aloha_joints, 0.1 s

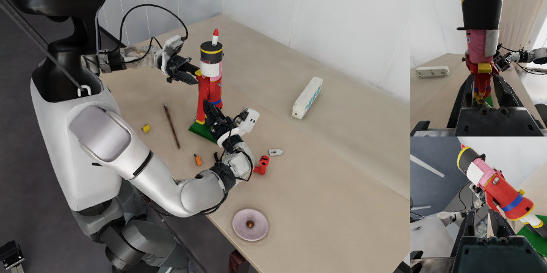R joints -35 -34 18 24 74 35 72, 287 -35 148, 5 94 35, 68 22 -70, 24. L joints -36 57 -27 0 -58 2 -47, 319 59 166, 33 -94 -3, -94 -33 -3, 32. Camera -66 -547 624, 40 61 -69, 83 -56 0
[-0.628, 0.996, -0.477, -0.007, -1.004, 0.043, -0.816, 0.39, -0.613, -0.591, 0.321, 0.427, 1.294, 0.608, 1.256, 0.30]

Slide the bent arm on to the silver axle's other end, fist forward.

[-0.632, 0.999, -0.468, -0.009, -1.012, 0.039, -0.817, 0.42, -0.612, -0.591, 0.320, 0.427, 1.294, 0.607, 1.257, 0.32]
